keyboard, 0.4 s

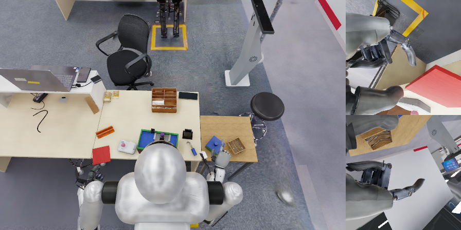R 298 1232 446, 2 52 85, 43 -78 46, 97, tips 54 88 122, 46 202 105, 15 109 55, -1 115 59, -24 114 57. L -514 1387 346, 43 2 90, 14 -99 -4, 42, tips 43 -116 98, 45 -155 129, 17 -105 64, 1 -110 63, -23 -110 63. Camera 1402, 0 88 48, 100 0 0

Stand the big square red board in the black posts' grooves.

L> d6 f4 w4 q1 l1 x2
